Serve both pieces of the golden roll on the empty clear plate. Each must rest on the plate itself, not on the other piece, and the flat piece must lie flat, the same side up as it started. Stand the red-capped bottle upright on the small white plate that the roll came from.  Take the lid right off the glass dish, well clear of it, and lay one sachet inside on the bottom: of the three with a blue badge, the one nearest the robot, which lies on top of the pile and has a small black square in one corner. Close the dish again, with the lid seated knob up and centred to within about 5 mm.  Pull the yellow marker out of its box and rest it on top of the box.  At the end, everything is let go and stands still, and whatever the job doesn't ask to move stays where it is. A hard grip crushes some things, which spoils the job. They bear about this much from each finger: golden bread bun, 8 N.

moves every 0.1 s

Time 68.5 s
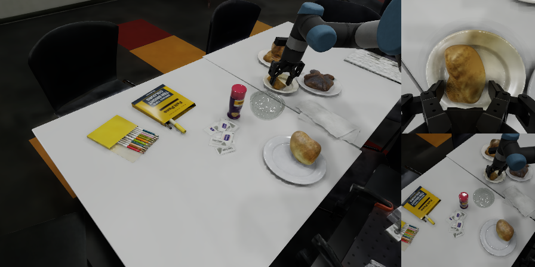C545 R593646476492600498597508525066

R500503498499500500476
R500502498499500500476
R500501499499500500476
hold
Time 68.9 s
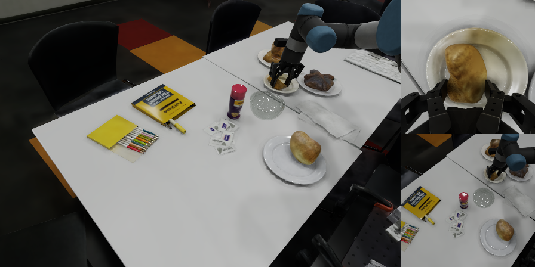C545 R593646475492600498597509525052

R500500500500500500487
R500500500500500500493
R500500500500500500493
R500500500500500500493
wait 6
R500496500
R500492500
R500474500
R500457500
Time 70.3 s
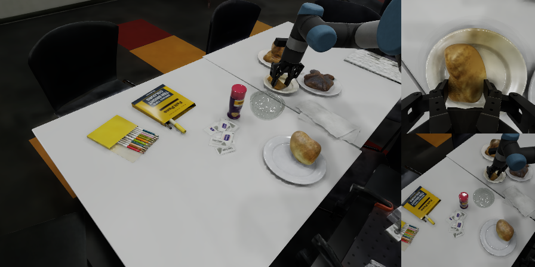C545 R593645475492600497597509525050

R500440501
R500429502
R500422502
R500419503
